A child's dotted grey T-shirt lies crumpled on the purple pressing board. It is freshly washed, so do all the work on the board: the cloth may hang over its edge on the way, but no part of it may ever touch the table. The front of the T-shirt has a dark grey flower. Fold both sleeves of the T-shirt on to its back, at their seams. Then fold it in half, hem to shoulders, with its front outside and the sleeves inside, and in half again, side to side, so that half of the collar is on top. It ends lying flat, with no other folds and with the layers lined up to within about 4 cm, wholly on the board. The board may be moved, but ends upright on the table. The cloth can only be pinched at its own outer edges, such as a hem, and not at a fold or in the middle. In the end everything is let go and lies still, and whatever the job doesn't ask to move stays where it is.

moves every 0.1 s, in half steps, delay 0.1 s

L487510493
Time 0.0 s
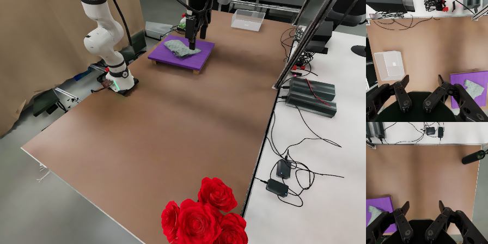C554 R513577391498600498451498413090e419528453 L644579627500600501449501414089e544529691

L471520485
L447536471500504500500
L433544466
L418560457499504498460
L407568453499504498460
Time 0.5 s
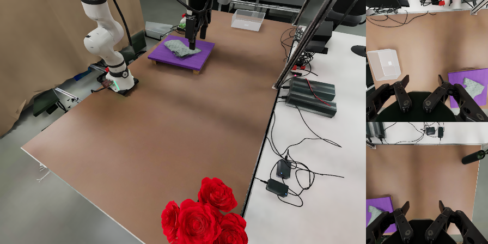C554 R513577391498600498451498413090e419528453 L632587621499600501447501415088e538527692

L398574448499504498460
L398572448499504498460
L401572448499504498465
L399572449499506498474
L401572448497506500484
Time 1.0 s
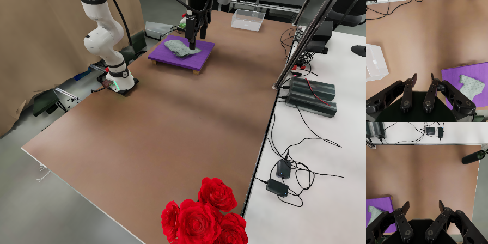C554 R513577391498600498451498413090e419528453 L609604608500600501444501417048e525525694

L399572449497504500493
L401572448499504498500
L400570446499504498500
L400570446500504500500
L403572447500504500500
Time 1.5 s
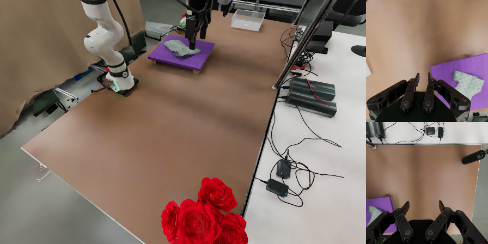C554 R513577391498600498451498413090e419528453 L581623594500600500439501420032e520525694

L403574444500506500500
L404572445
L404572445499504498500
L404572445499506498500
L404574445
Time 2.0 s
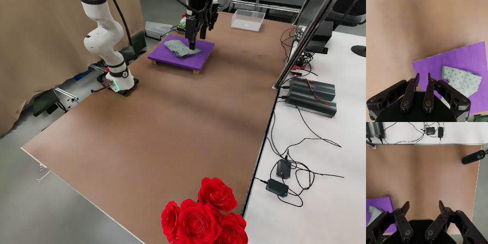C554 R513577391498600498451498413090e419528453 L555642580500600500436500423032e524526687

L406574444500504500500
L426558454
L445540465499504498500
L479514483
L494502495
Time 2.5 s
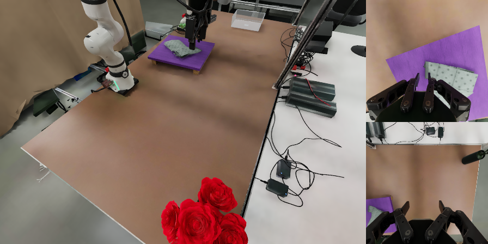C554 R513577391498600498451498413090e419528453 L532659568500600500432500426032e533531673

L506498501
L503498500
hold
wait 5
L498530501
L496562501500502500500
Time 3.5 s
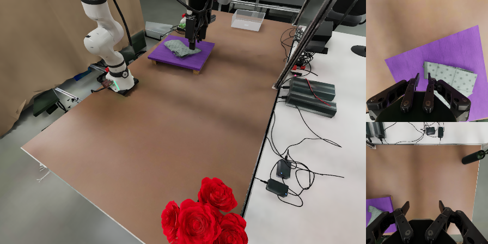C554 R513577391498600498451498413090e419528453 L532660567500600500432500427032e534532672

L494568499
L499550496
L503526498
L498528497
L498522497500500500468
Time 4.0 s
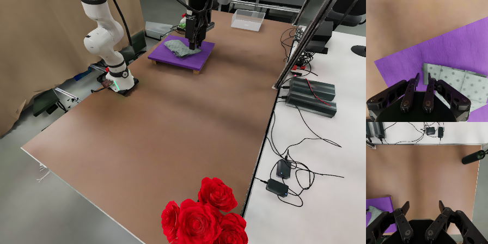C554 R513577391498600498451498413090e419528453 L531672568500600500431500427032e538535667

L502510496500500500468
L502498496500500500471
L500500500500500500481
L500502500500500500488
L500500500500500500488
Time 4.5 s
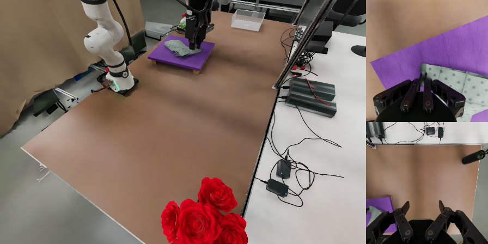C554 R513577391498600498451498413090e419528453 L531674568500600500431500427012e539536665

L502500499498500501488
hold
hold
hold
hold
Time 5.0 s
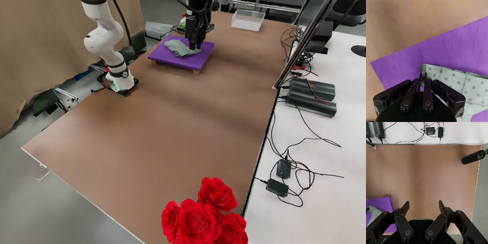C554 R513577391498600498451498413090e419528453 L531674568500600500431500427012e539536665

hold
hold
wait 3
L496486498502500493490
L495474497503502488490
L487452490506504478490
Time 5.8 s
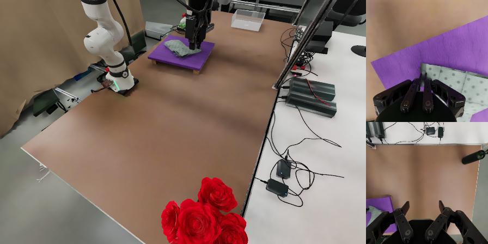C554 R513577391498600498451498413090e419528453 L531672568502600500431501428012e538536665

L486442485506504472490
L481442479508504471490
L476446476510504474490
L468462469513506475490
L463470463515508473490
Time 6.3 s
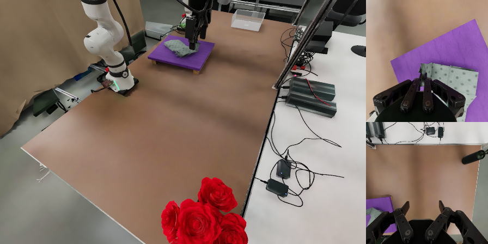C554 R513577391498600498451498413090e419528453 L525658564524597506430522433012e530536664

L458488459519510472490
L461494460521510471490
L466510460523508472490
L469518463523508472490
L478524469525506473490
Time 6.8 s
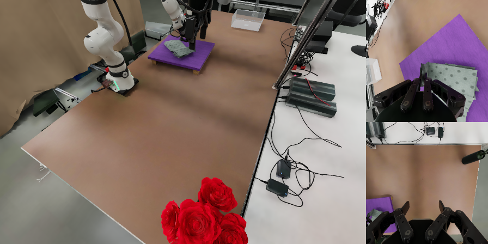C554 R513577391498600498451498413090e419528453 L514656556546587518431548445012e524548647

L483528472525504473490
L490524480520502480490
L492518483513500485490
L501504492505500491490
L505498494
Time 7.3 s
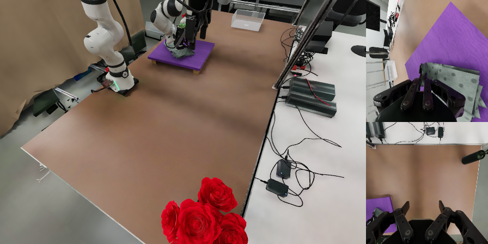C554 R513577391498600498451498413090e419528453 L509663552562572531441569459012e511570631

L503498498
L504498499
L503500498
hold
hold
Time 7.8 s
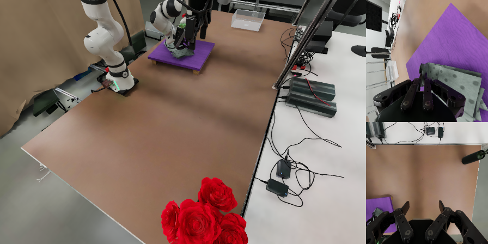C554 R513577391498600498451498413090e419528453 L510663551563570532442571460012e510572631

hold
hold
hold
hold
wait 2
L500500500500500500524
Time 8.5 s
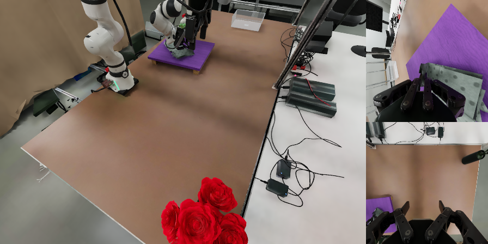C554 R513577391498600498451498413090e419528453 L510663551564570532442571460012e510572631

L500500500500500500524
L500500500500500500523
L500500500500500500515
L500500500500500500506
hold
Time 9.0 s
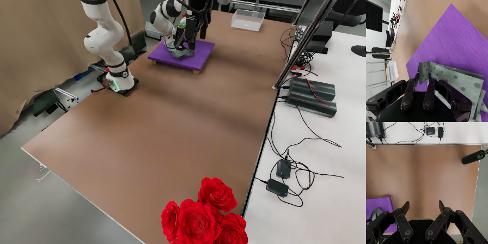C554 R513577391498600498451498413090e419528453 L510663551564570532442571460036e510572631

hold
hold
hold
hold
hold
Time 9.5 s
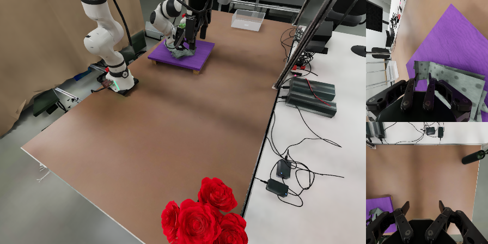C554 R513577391498600498451498413090e419528453 L510663551564570532442571460036e510572631

hold
hold
hold
hold
hold
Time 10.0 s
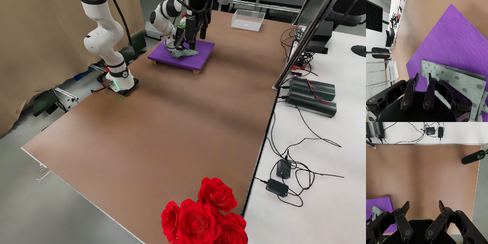C554 R513577391498600498451498413090e419528453 L510663551564570532442571460036e511570632

hold
L509498505495498509500
L517496509489496521500
L533492520481494538500
L544490527474492545500
L543496532471492548500
L541496534473492547500
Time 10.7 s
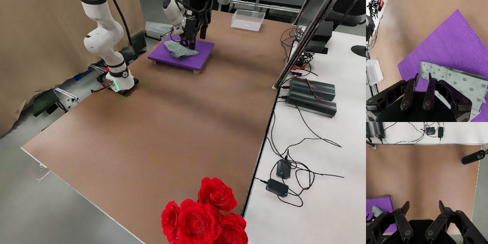C554 R513577391498600498451498413090e419528453 L517661553541589522429546447036e526553643

L536496530473494547500
L535496529473494547500
L528498526478494537500
L519498521485496527500
L500496510493498513500
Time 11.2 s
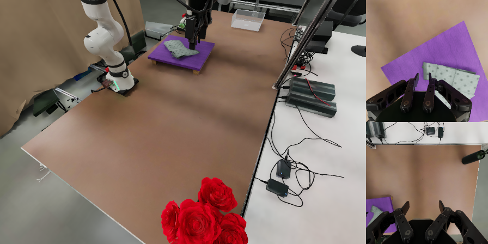C554 R513577391498600498451498413090e419528453 L527660558504600502423504437036e538537664

L499496506
L498500504
hold
hold
hold
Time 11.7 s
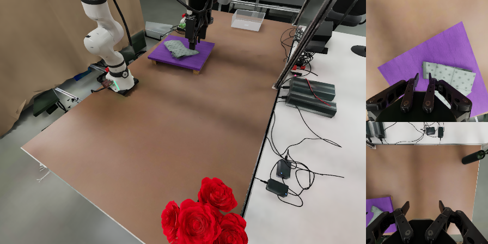C554 R513577391498600498451498413090e419528453 L527659559500600500423500436036e538536666

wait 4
L501530502
L504560502
L503568500500502500500
L502550496
L502528496
L500530497
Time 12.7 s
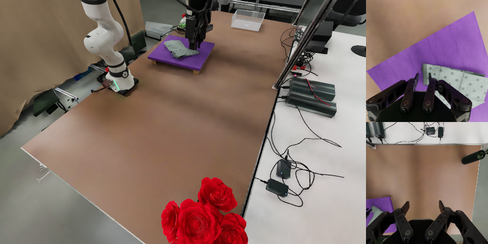C554 R513577391498600498451498413090e419528453 L527671560499600500423499437036e542539662

L500522497500500500464
L502510496500500500464
L500498497500500497467
L500498500500500497477
L500500500502500499486
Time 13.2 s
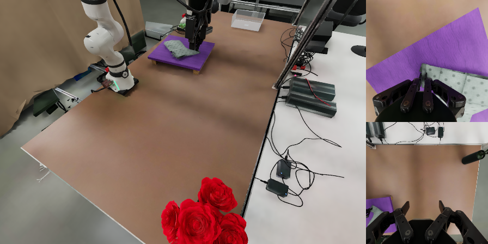C554 R513577391498600498451498413090e419528453 L527674560500600500423500436013e542541660

L503500500500500500488
L502502499500502500488
L499502498500502500488
hold
hold
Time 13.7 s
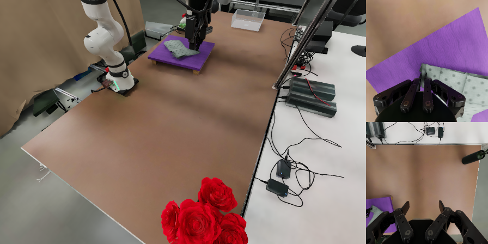C554 R513577391498600498451498413090e419528453 L527674560500600500422500437012e542541660

hold
hold
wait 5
L502482503499498498490
L506464508
L509432515495498497490
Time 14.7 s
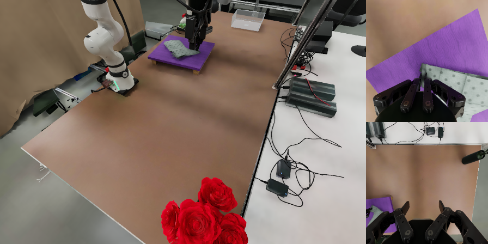C554 R513577391498600498451498413090e419528453 L528674560500600500423500437012e542541660

L510416520494500495490
L509408521492494493490
L502408519494490495490
L497408515494486495490
L493408513492486493490
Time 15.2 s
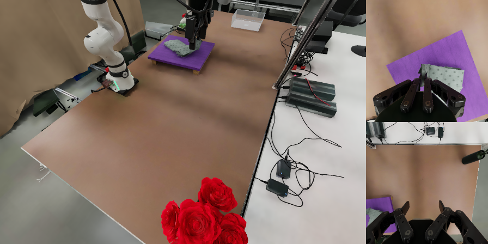C554 R513577391498600498451498413090e419528453 L530652562506600494426500433012e531531674

L487412505491486492490
L484420500493484491490
L483426491493484491490
L481428485491486489490
L481428485491486489490
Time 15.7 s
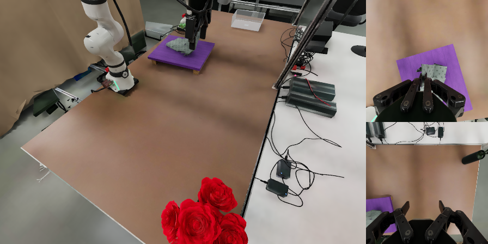C554 R513577391498600498451498413090e419528453 L526628561516598487437500422012e517526687

L477430487493486488490
L483444488494488489490
L488460491497492492490
L498484497
L502496499
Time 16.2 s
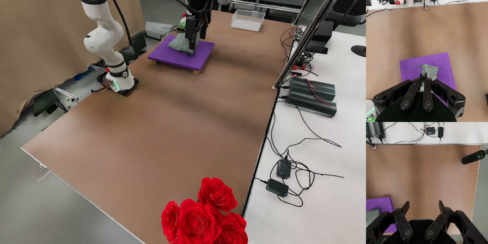C554 R513577391498600498451498413090e419528453 L521613558526595483445500416012e514526689

hold
hold
hold
hold
hold
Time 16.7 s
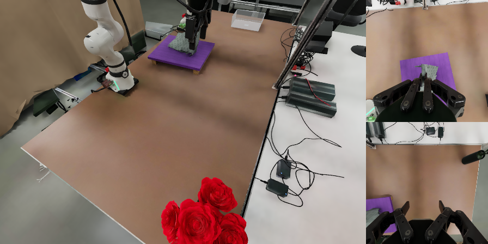C554 R513577391498600498451498413090e419528453 L522613558526595484445500416012e514526689

hold
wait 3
L506500518500494500490
L514500537500490500490
L520500568500484500490
L524500583500480503490
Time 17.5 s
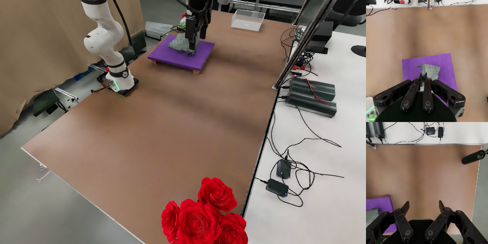C554 R513577391498600498451498413090e419528453 L524613563527595485450501413012e510526693

L526502592500478503490
L526500589500480503490
L512500557502482503490
L501500530502484503490
L477502467507488502490
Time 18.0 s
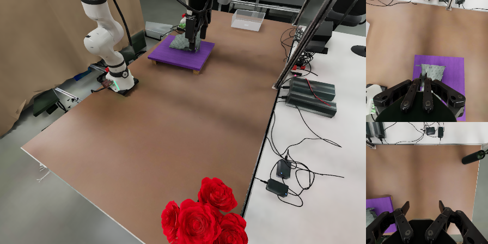C554 R513577391498600498451498413090e419528453 L530613582528595491468500405012e500528706

L465500423508492501490
L457506396514494502490
L471510404516492500490
L472516413520492500490
L481510444514496499490
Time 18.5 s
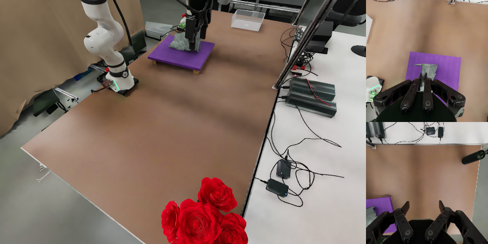C554 R513577391498600498451498413090e419528453 L522616564528596502474509404012e519529681

L484514441516494498490
L480524432518496496490
L468544413523496500490
L479564415520494502490
L488554426514496502490
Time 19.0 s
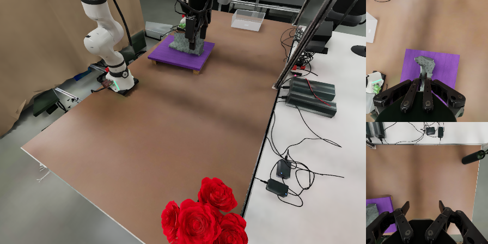C554 R513577391498600498451498413090e419528453 L516626545527594518478525406012e533549648

L483558440508500501490
L481576444
L488586456
L490582465501500502490
L493576478
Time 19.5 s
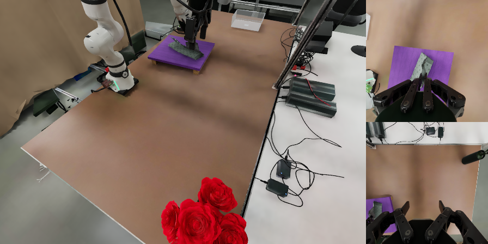C554 R513577391498600498451498413090e419528453 L512645531526594523479529407012e524571630

L495574484
L497558492
L496540495
L499516498
L497506500
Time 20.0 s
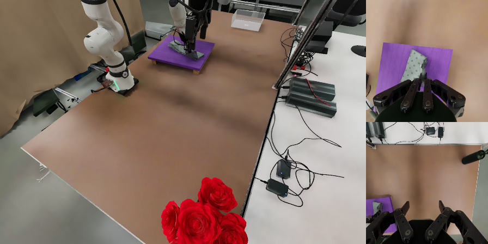C554 R513577391498600498451498413090e419528453 L512659528525594523479529407012e523579627

hold
L498504501
L498504501
L498504501
hold
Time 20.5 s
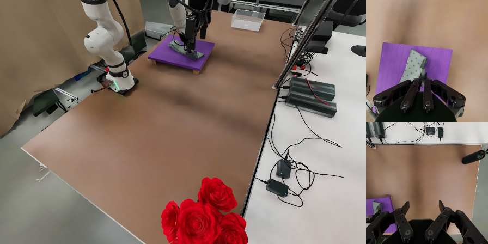C554 R513577391498600498451498413090e419528453 L512660528526594523479529407012e523579627

hold
hold
hold
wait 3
L500500500500500500518
L500500500500500500518
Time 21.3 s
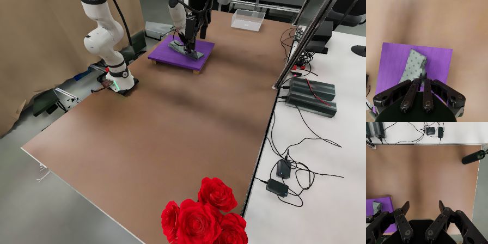C554 R513577391498600498451498413090e419528453 L511660528526594524479529407012e523580627

L500500500500500500518
L500500500500500500510
hold
hold
hold
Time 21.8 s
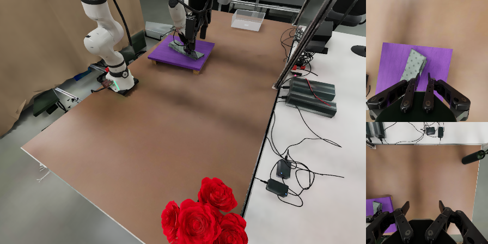C554 R513577391498600498451498413090e419528453 L511660528526594524479529407030e523580627

hold
hold
hold
hold
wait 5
L499482498492500509500
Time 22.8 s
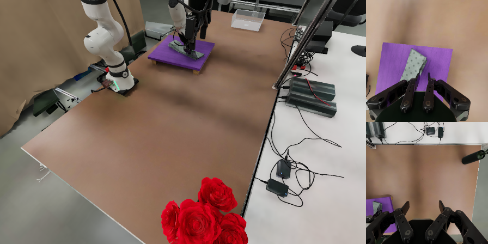C554 R513577391498600498451498413090e419528453 L511660528526594524479529407030e524578628

L496462495484500518500
L514456505484516522500
L527466515488534520500
L521494511495550514500
L521500514499558508500
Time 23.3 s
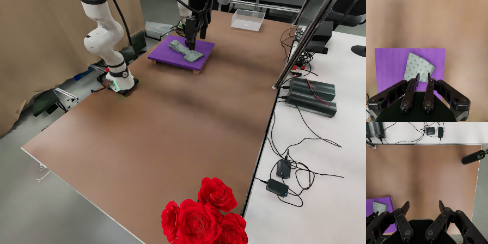C554 R513577391498600498451498413090e419528453 L514652527514598511459516410030e536565635

L519504508502560506500
L520502510499560506500
L526502510501560504500
L523502510501560504500
L520504510502560506500
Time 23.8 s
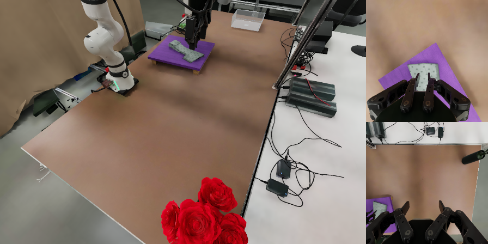C554 R513577391498600498451498413090e419528453 L520653529512599505416513447030e545561641

L520504510501560507500
L523504510501560507500
L522502508501560507500
L520502510502560506500
L520504510502560506500
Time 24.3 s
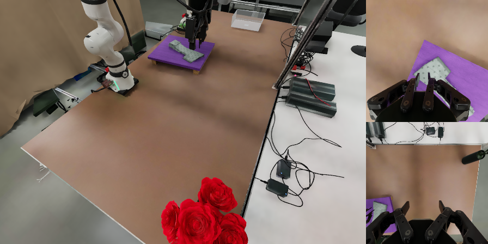C554 R513577391498600498451498413090e419528453 L526653531508600501400508502030e553560645

L519504508501560507500
L519502508501560507500
L520502510499560506500
L519502508499560506500
L515502506501546504500
